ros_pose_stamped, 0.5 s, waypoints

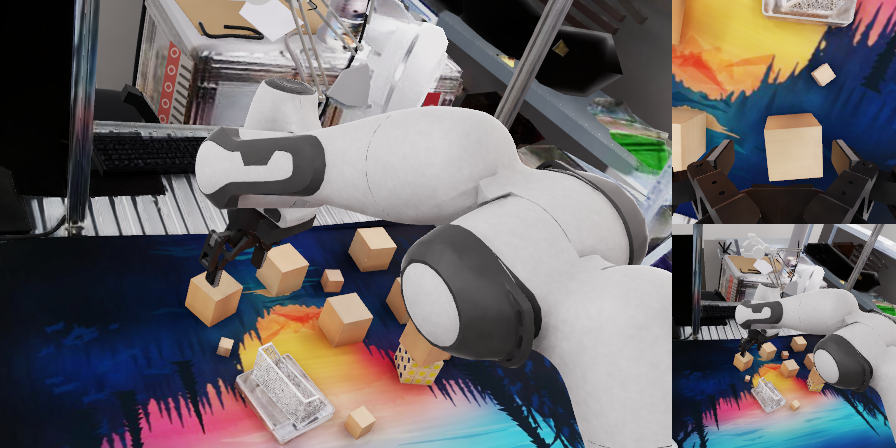R 719 111 98, -2 2 -100, -40 92 2, 85. Camera -23 490 822, 67 -48 -57, -38 -88 29
pose: {position: {x: 0.7185, y: 0.1114, z: 0.0981}, orientation: {x: 0.202, y: -0.979, z: -0.011, w: 0.006}}
gripper: {position: 0.0850}

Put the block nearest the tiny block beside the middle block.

pose: {position: {x: 0.7302, y: 0.1315, z: 0.0927}, orientation: {x: 0.234, y: -0.972, z: 0.000, w: -0.001}}
gripper: {position: 0.0845}
